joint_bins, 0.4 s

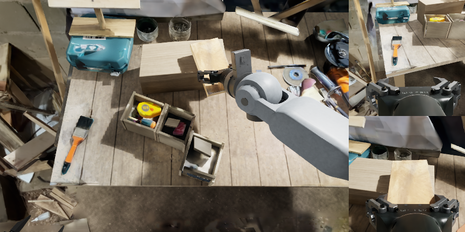R joints 26 58 -80 74 115 -24 25, 764 -132 171, 70 20 -68, 26 -96 -1, 100. L joints 130 -71 -74 -135 -28 30 30, 295 352 99, 77 -20 -60, -25 -97 -1, 102. Camera 295 -6 858, 39 0 -92, 1 -100 0

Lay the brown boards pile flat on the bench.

131 102 124 153 121 132 127 175 128 128 128 128 128 128 128 255
